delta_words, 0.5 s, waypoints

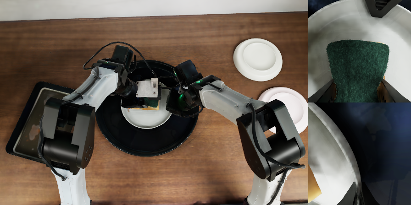R 57 882 324, -37 93 7, 91 37 -20, 5. L -36 860 353, 47 88 1, -3 3 -100, 45. Camera 905, 0 93 37, 100 0 0

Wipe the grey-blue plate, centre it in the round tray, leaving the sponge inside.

R away 2 tipaway 0 close 3 L left 6 down 23 away 13 tipnear 3 cw 12 tipleft 1 close 4
